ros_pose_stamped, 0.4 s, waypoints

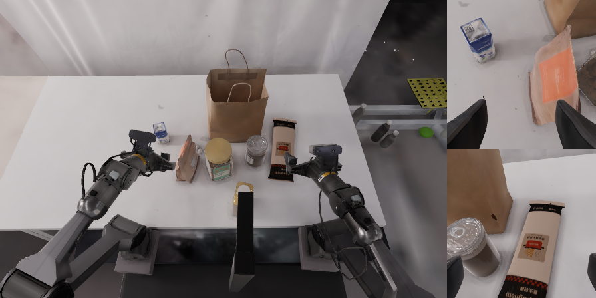R 219 -232 184, 85 21 -48, 15 -98 -16, 105. L 216 219 192, 66 -18 -73, -25 -97 0, 56. Camera -183 14 900, 51 0 -86, 0 -100 0
right_pose: {position: {x: 0.2187, y: -0.2322, z: 0.1838}, orientation: {x: -0.860, y: -0.022, z: -0.498, w: 0.107}}
right_gripper: {position: 0.1046}
left_pose: {position: {x: 0.2165, y: 0.2187, z: 0.1925}, orientation: {x: 0.923, y: -0.118, z: 0.362, w: 0.049}}
left_gripper: {position: 0.0557}

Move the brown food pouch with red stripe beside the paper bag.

right_pose: {position: {x: 0.2714, y: -0.1461, z: 0.1625}, orientation: {x: -0.959, y: -0.083, z: -0.264, w: 0.053}}
left_pose: {position: {x: 0.2487, y: 0.1534, z: 0.1982}, orientation: {x: 0.973, y: -0.134, z: 0.183, w: 0.028}}
left_gripper: {position: 0.0559}
